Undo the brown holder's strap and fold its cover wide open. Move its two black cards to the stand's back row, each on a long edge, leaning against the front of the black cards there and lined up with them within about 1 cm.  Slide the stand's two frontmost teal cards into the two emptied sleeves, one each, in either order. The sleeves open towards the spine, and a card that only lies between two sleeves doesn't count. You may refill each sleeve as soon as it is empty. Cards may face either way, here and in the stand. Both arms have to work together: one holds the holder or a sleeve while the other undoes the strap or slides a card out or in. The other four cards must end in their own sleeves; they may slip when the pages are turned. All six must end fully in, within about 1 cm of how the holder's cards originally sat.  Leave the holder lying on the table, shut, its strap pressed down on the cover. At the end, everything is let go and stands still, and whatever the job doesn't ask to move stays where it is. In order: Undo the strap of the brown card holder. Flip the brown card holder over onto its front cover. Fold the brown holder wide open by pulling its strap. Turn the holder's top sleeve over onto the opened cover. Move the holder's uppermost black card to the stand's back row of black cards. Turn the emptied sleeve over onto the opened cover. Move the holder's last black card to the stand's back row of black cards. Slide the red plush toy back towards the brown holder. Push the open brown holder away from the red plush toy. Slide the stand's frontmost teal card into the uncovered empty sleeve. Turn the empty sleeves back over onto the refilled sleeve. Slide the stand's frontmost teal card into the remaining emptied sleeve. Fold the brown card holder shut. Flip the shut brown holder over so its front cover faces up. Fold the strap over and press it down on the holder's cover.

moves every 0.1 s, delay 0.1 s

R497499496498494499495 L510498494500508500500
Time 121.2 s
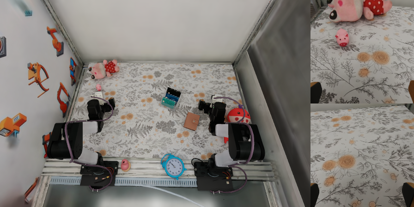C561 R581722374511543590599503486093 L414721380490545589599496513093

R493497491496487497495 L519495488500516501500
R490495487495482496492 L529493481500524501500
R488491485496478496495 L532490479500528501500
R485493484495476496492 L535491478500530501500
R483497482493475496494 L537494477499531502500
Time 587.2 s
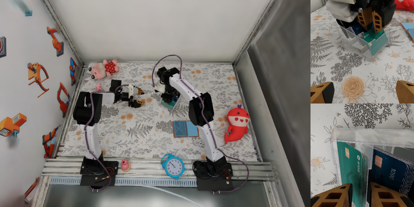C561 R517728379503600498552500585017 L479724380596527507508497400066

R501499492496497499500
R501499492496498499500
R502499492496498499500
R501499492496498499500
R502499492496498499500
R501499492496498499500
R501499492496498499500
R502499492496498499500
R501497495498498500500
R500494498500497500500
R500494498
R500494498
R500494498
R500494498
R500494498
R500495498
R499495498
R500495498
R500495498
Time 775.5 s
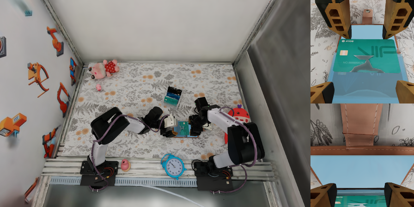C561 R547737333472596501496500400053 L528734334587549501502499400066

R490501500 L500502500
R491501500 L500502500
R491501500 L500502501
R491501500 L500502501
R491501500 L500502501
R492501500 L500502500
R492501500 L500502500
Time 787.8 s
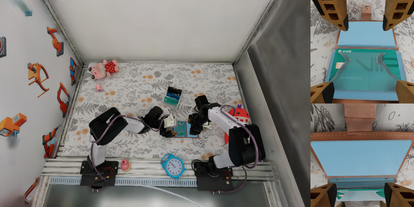C561 R546733333470596501497500400053 L527734333585552501501499400066

R504500502506477499500 L502491502500500497500
R504499504508474500500 L502491502500500497500
R504498505508473500500 L502492502500501497500
R504498506508472500500 L502492502500501497500
R503498507508471500500 L502493501500501497500
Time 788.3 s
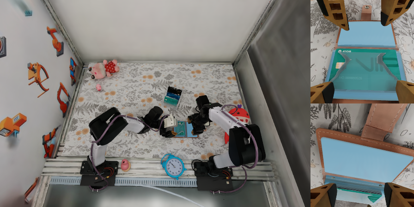C561 R548733333471596500526508404053 L527734333585552501501499400066

R503499507508471499500 L502493501500501497500
R503500506508471499500 L502494501500501497500
R503501506508471499500 L502494501500502497500
R504501506507471499500 L502495501500502497500
R504501507507471499500 L502496501500502497500
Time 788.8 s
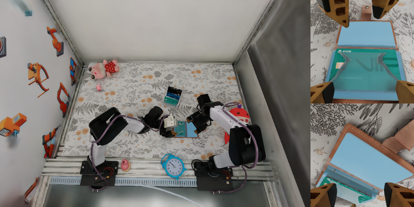C561 R549731335471596501556517419053 L527734333585552501501499400066

R504502507507471499500 L501496501500502498500
R504503507507471499500 L501496501500502498500
R504503506507471499500 L501497501499503498500
R503502507507471499500 L501498501499503498500
R503502507507471499500 L501498501499502498500
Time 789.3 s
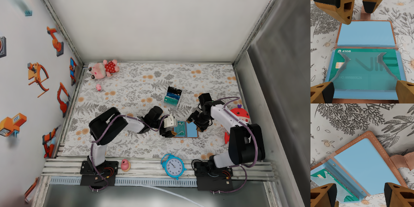C561 R551731336472596501580524445053 L527734333585552500500499400066

R503502508507471499500 L502499501499502498500
R504503508507471500500 L502499501499502498500
R504503508507471500500 L502500501499502498500
R503502508507471500500 L501500501499502498500
R502502508507471499500 L501501501499502498500
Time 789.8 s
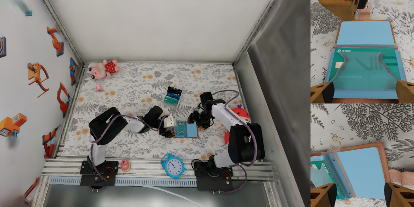C561 R553730338473596500594527477053 L526734333585552499500499400066

R501505507505479500500 L501501501499502498500
R501509507503487500500 L501502501499502498500
R500511506501493500500 L502502501499502498500
R499513507501496500500 L502502501
R499514508 L502503501
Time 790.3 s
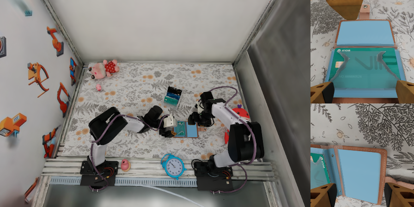C561 R553731338473596499596526495053 L526734333585552499499499400066

R499515508 L502503501
R499514507 L502503501
R499513505 L502503501
R499511504 L502503501
R499510504 L501504500
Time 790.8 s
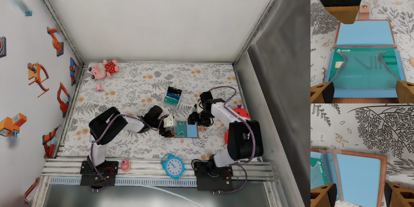C561 R553732339474596500596526496053 L526734333586552498498499400066

R499510503 L501504500
R499510503 L501504500
R499510503 L500504500
R499510503 L500504500
R499510503 L500504500
